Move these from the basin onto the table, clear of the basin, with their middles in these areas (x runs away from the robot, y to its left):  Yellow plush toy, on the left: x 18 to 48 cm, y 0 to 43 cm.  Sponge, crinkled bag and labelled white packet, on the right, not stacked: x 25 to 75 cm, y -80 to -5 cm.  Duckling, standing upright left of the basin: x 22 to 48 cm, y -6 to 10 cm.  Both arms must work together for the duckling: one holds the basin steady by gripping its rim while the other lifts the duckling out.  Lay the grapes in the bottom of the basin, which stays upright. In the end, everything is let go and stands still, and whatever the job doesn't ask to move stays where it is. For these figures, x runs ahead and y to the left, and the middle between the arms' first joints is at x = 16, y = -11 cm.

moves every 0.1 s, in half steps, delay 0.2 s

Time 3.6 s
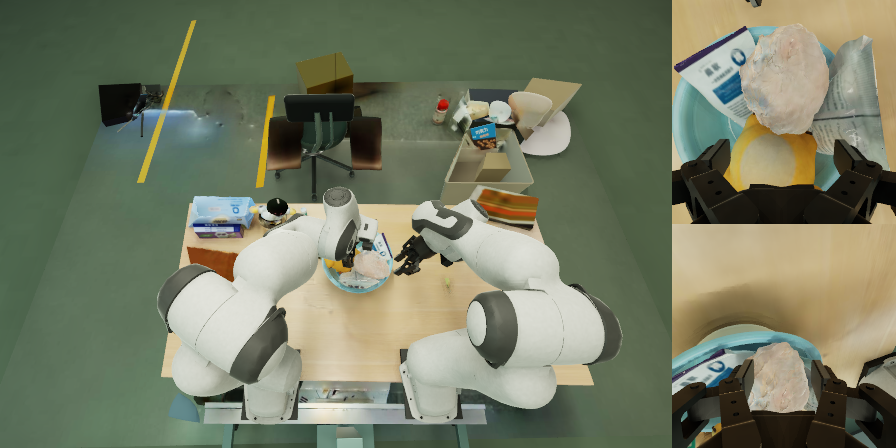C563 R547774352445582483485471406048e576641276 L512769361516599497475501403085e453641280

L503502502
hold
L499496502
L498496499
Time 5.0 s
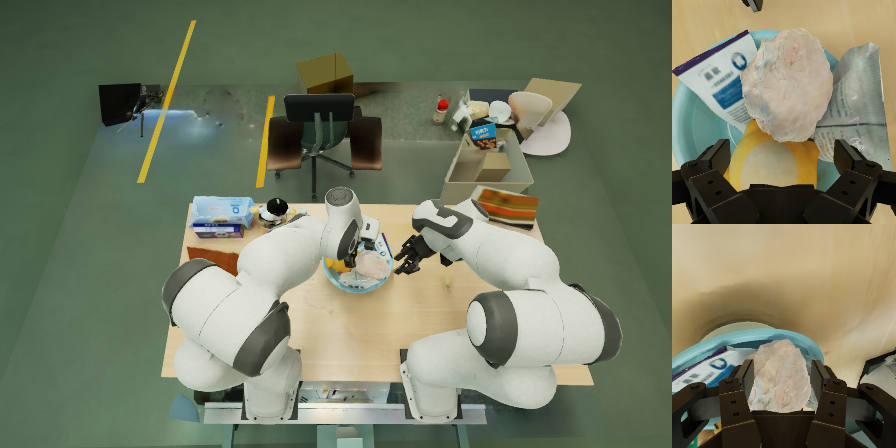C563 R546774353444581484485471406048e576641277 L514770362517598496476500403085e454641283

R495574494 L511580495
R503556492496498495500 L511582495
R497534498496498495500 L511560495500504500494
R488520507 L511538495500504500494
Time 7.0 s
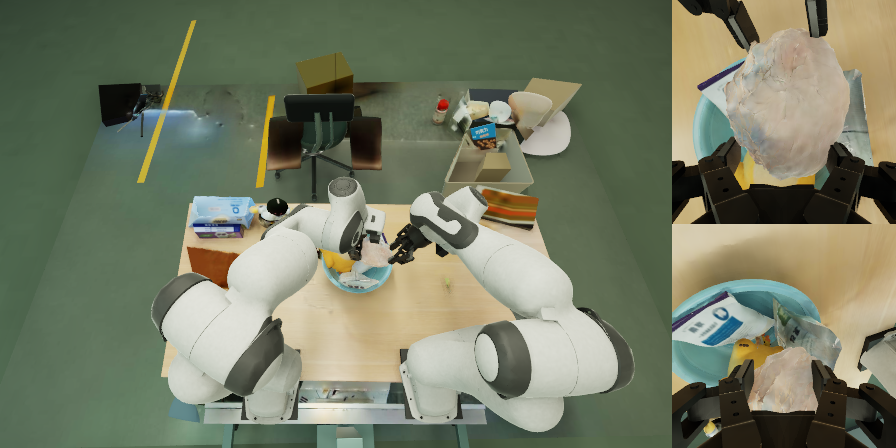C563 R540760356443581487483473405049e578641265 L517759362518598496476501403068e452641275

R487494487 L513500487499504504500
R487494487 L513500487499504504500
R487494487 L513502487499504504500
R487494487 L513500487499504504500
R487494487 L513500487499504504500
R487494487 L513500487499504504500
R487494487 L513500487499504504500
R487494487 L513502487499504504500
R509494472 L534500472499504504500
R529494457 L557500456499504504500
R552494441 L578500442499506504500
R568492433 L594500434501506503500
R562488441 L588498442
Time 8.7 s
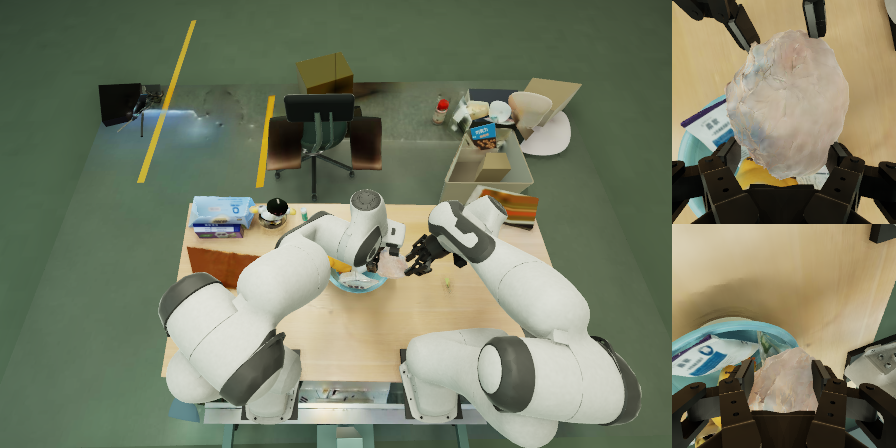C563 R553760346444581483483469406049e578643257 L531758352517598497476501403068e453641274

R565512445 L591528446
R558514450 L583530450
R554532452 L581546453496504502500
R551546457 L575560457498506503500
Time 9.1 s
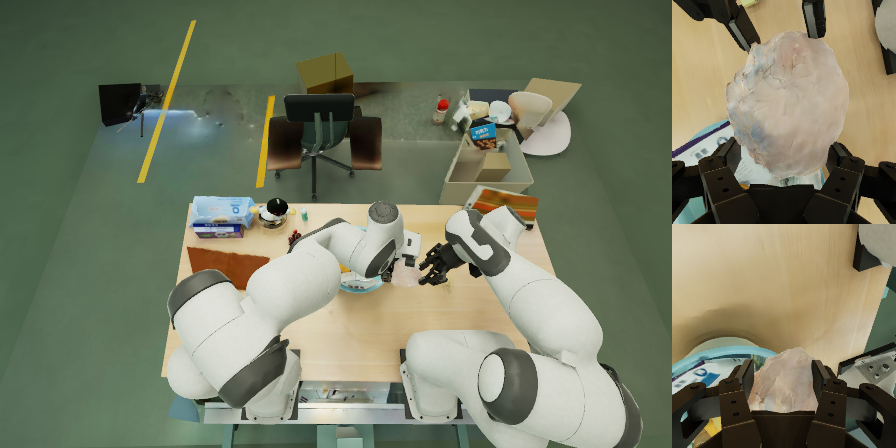C563 R563762338444581483483469406049e577645251 L541759345518598497476501403068e455641275

R542546463 L567562463498506503500
R531566473 L555578472499506502500
R521582480 L547592481
R512584486 L539588486
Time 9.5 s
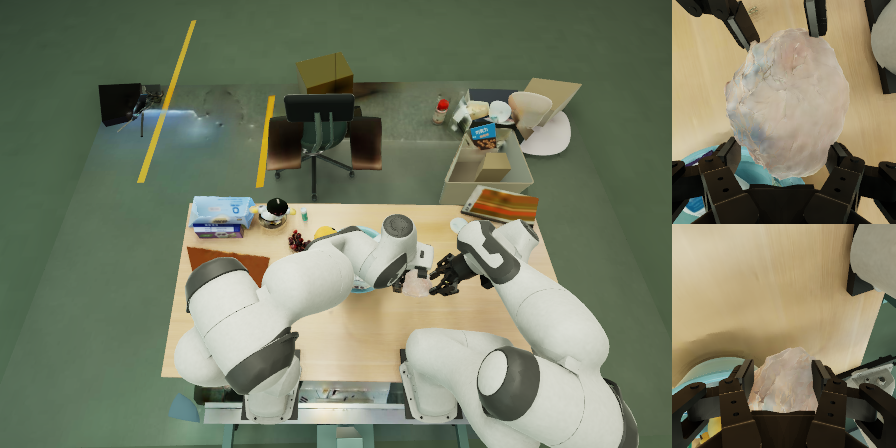C563 R571767333444581485483471406049e576645250 L548766339517598497476501403068e459642280

R505596486 L531598487
R497600491 L524600490
R493594493494496501500 L521592495
R493586493494496501500 L519584494
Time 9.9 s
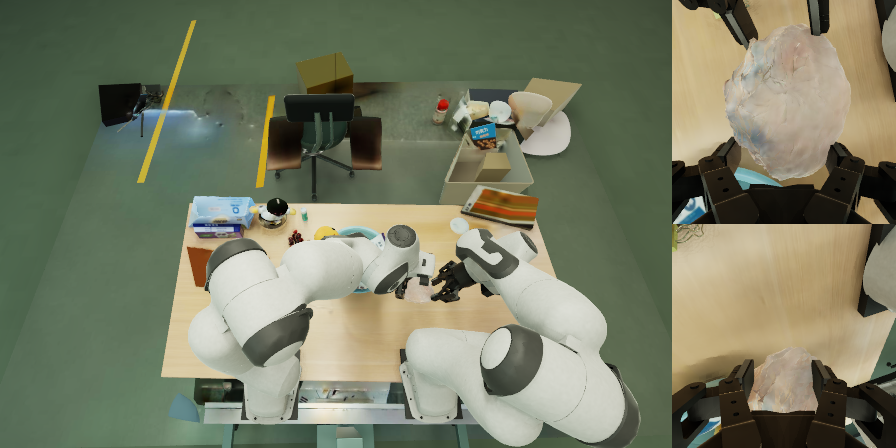C563 R574777331445582488481474405049e578643258 L551777338517599496476500403068e465644290

R493574493494496501500 L520572492
R495562494494496501500 L521560495
R493550495494496501500 L522548496
R494536498496496499500 L523534499
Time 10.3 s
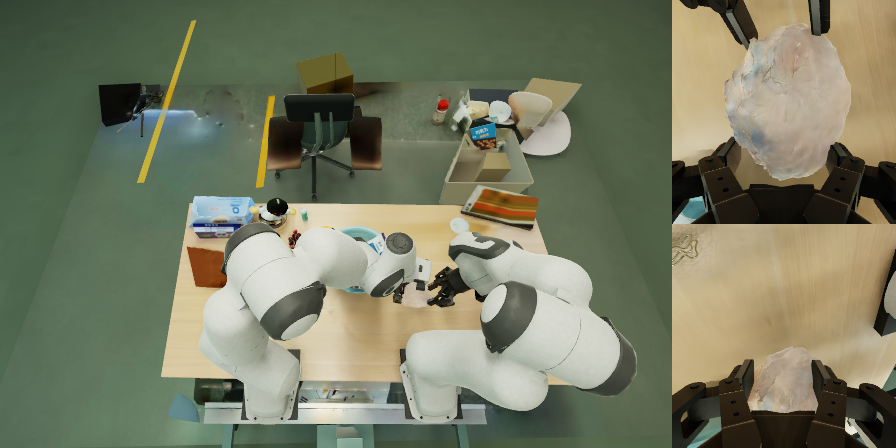C563 R574789331444582488481474405049e581641274 L551789337516599495476499403068e470647299

R494530498496496499500 L523528499
R496526499 L523524499
R496526499 L523524501
R496528499 L524526500
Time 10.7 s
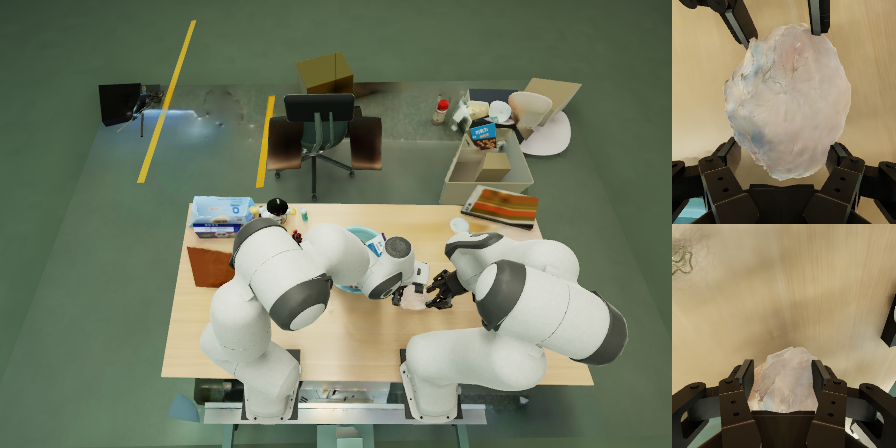C563 R574794331445582487481473406049e581641283 L551794337516599495476499403068e472650303

R497530498496496499500 L524528500
R497528498496496499500 L524526500
R497522498494496501500 L524520500
R497516498496496499500 L524514500
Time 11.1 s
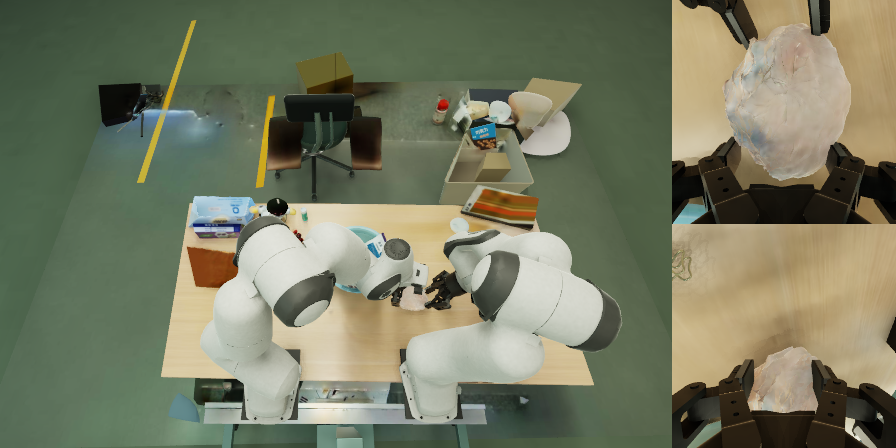C563 R574796331445582488481473406049e580642288 L551796337516599495476499403068e473651305

R496512499 L526510501
R496510499 L523508501
R493508500 L522506500
R491506499 L520506499
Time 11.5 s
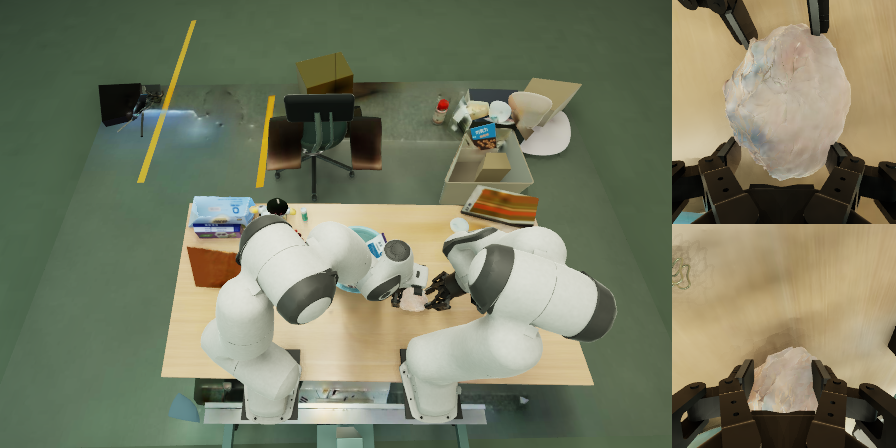C563 R574798331445583487481473406049e580642291 L551798337516599495476499403068e474652306

R489504498 L518504498
R489502498 L516502499
R489500498 L516502499
R488500497 L514502497
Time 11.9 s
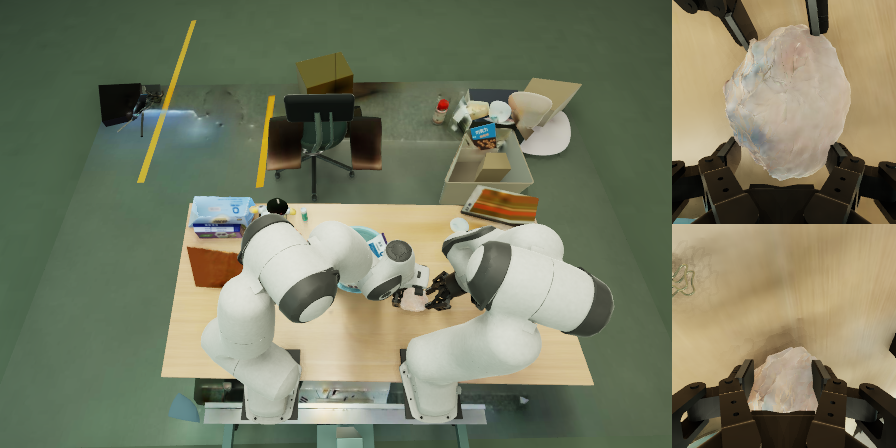C563 R575799331446583486481472406049e580642293 L552798337516599496475500403068e475652307

R488500497 L514502497
R488500497 L514502497
R488500497 L514502497
R488500497 L514502497
R488500497 L514502497
R488500497 L514502497
R488500497 L514502497
R488500497 L514502497
R506500492 L510502500499500497517
R523500487 L504502501499500497517
R539492483 L487500505498500499515
R554484479 L463500508
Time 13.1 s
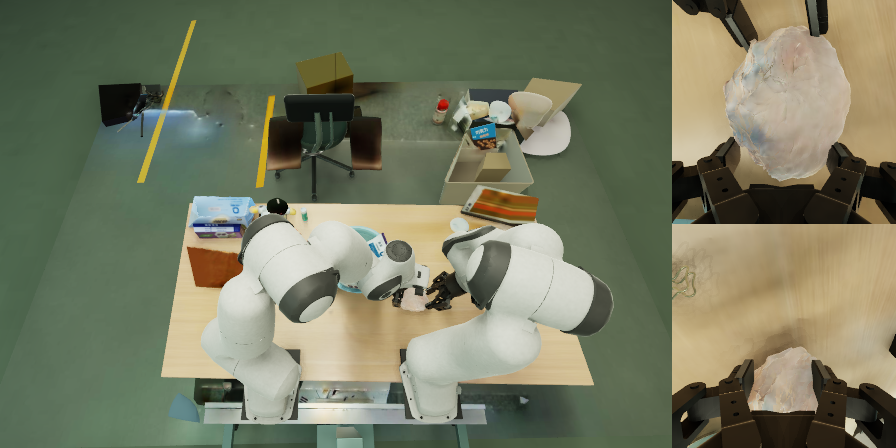C563 R575799331446583486481472406049e580643293 L552798337516599496474500403076e475652307

R555452480 L448472513
R550420483 L439446514
R541380489 L429404512
R531350497506504499500 L418370509
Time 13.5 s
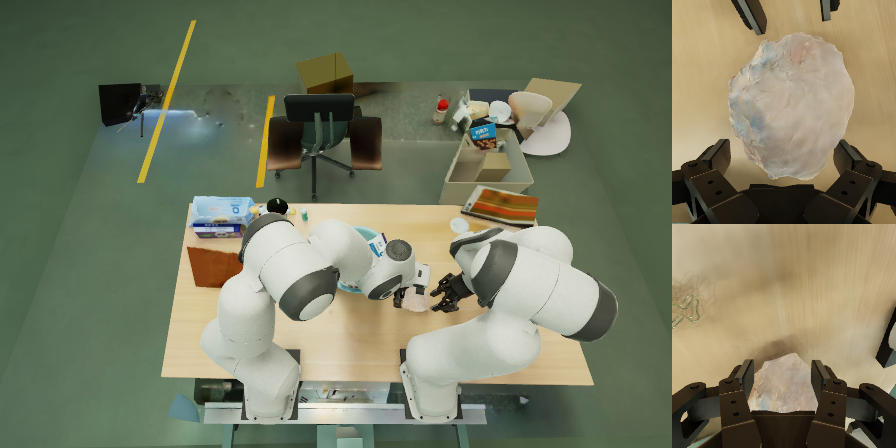C563 R581797328445582483484470406049e581642289 L553797338518598496475500403085e474652306

R526350501516500484500 L402348513506512509500
R517390500515500481500 L406382506508512510500
R517406497519496469500 L396386506508516513500
R509432504517494465500 L388416511507516512500
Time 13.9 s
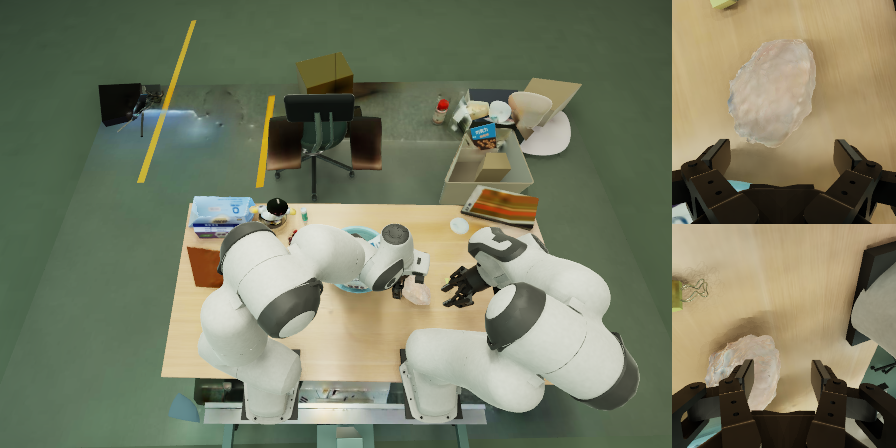C563 R586779329445582482486470406049e581642268 L551782342519598494474499404085e467646298

R508446517514492461500 L382432521504518512500
R507454529514492459500 L376442532503516509500
R508462544513492460500 L375452538502514508500
R510470560513494460500 L377458537500514507500
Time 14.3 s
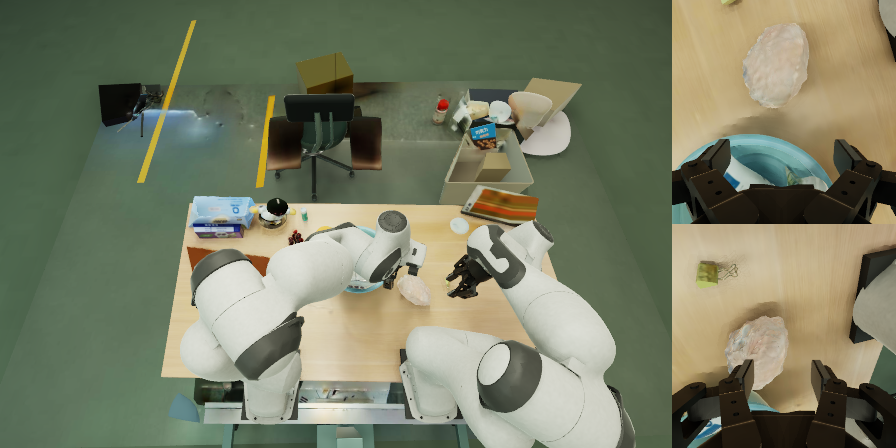C563 R586768333457589487488480403049e575645249 L542768345514599497466502406085e460642283

R511472576514494461500 L379460536500514507500
R514472582513492460500 L380462534502516508500
R517472585513492460500 L381460532500516510500
R520476587511492459500 L383460533502518511500
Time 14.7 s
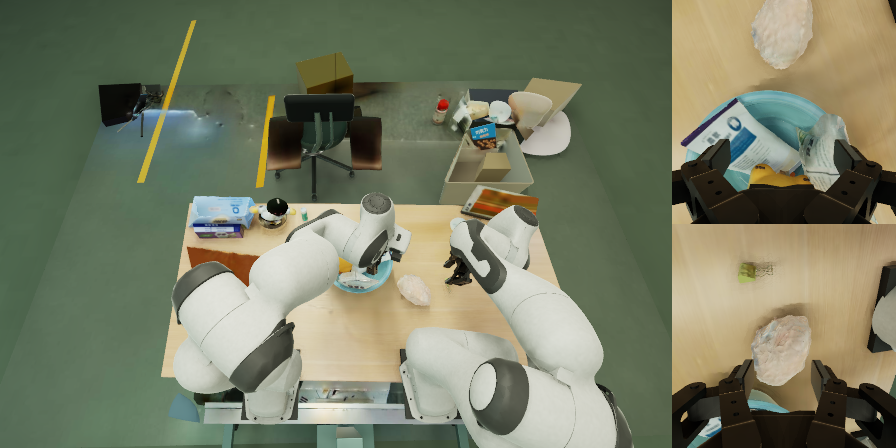C563 R584763343471595491490488401049e573646246 L530762354512599497460502408085e456641278

R523482584510494461500 L383458533502518511500
R523486579508494464500 L386456536502518511500
R523488576507496466500 L389454535500518510500
R525494556504498473500 L390454536500518510500
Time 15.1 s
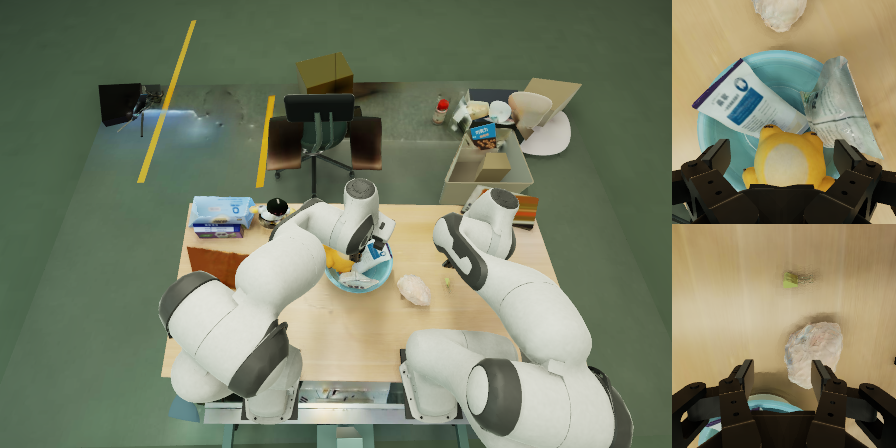C563 R582758355487599498495497400049e573645249 L518757362508600498454502411085e454641275

R527498535504502481500 L391456535500518510500
R528502519502504487500 L392456533500518510500
R529502510501504488500 L394478531499520509500
R529500508502504489500 L400498526499518509500
